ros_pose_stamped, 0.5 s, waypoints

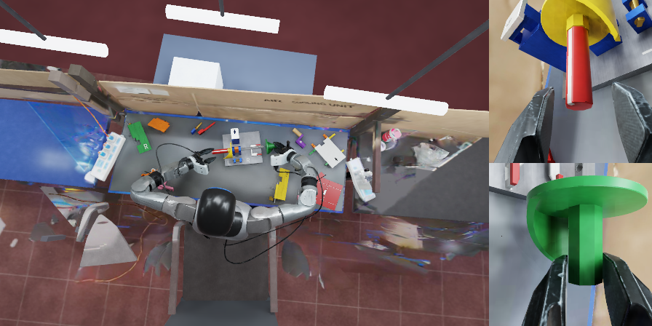R 337 -172 74, 48 64 -60, 68 17 72, 21. L 256 101 79, 57 -74 -34, -67 -18 -72, 38. Camera 55 -72 1270, 15 2 -99, 15 -99 0
right_pose: {position: {x: 0.3371, y: -0.1721, z: 0.0737}, orientation: {x: 0.467, y: 0.763, z: 0.445, w: 0.039}}
right_gripper: {position: 0.0209}
left_pose: {position: {x: 0.2557, y: 0.1015, z: 0.0794}, orientation: {x: 0.512, y: -0.640, z: 0.572, w: 0.011}}
left_gripper: {position: 0.0381}

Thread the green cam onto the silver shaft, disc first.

right_pose: {position: {x: 0.3373, y: -0.1724, z: 0.0738}, orientation: {x: 0.468, y: 0.762, z: 0.445, w: 0.040}}
right_gripper: {position: 0.0000}
left_pose: {position: {x: 0.2609, y: 0.0907, z: 0.0723}, orientation: {x: 0.522, y: -0.636, z: 0.568, w: 0.025}}
left_gripper: {position: 0.0379}
